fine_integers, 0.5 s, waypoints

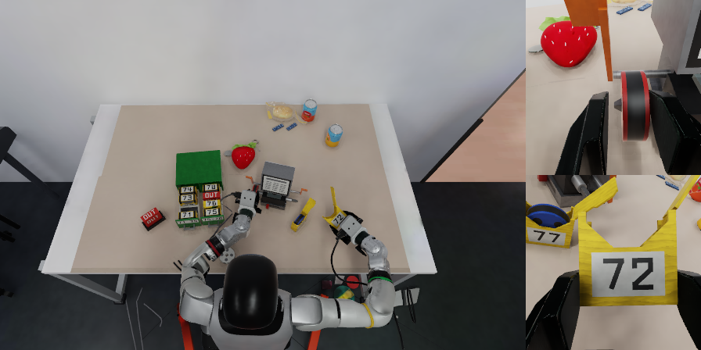R 319 -275 110, 73 53 -43, 68 -64 36, 62. L 428 26 71, 95 -16 -26, -17 -98 -1, 27. Camera -108 -15 1107, 51 1 -86, 5 -100 2
31870,-27455,10993,-22297,-12734,-16057,6194,42826,2591,7098,24098,-2213,18489,2746

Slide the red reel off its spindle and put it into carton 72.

31871,-27461,10934,-22271,-12801,-16015,5812,42780,2151,7259,23895,-2419,18531,1603
